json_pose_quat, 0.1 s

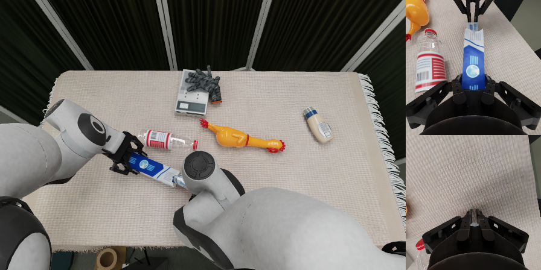R 370 -1 30, 1 0 -100, -93 36 0, 12. L 447 219 46, -20 -49 -85, -93 36 1, 52. Camera 239 -12 849, 38 1 -93, 4 -100 0
{"right": {"position": [0.370, -0.001, 0.030], "rotation": [0.003, -0.568, 0.823, -0.001], "gripper": 0.012}, "left": {"position": [0.447, 0.219, 0.046], "rotation": [0.230, 0.548, -0.790, 0.150], "gripper": 0.052}}

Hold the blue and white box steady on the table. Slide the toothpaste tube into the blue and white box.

{"right": {"rotation": [0.003, -0.568, 0.823, 0.001]}, "left": {"position": [0.450, 0.223, 0.043], "rotation": [0.220, 0.551, -0.791, 0.150], "gripper": 0.013}}
